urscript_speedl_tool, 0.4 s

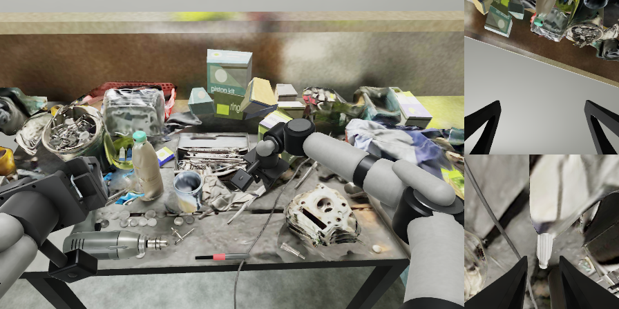R 94 689 562, 1 100 1, -72 0 70, 33. L -228 354 299, -6 37 93, -93 31 -18, 89. Camera 743, 1 72 70, 100 -1 0

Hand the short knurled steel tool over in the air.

speedl(in_tool([0.000, 0.003, 0.017, 0.00, 0.00, 0.00]), a=5) # right
rq_move(156) # right
speedl(in_tool([0.000, 0.000, 0.000, 0.00, 0.00, 0.00]), a=5) # left
rq_move(2) # left
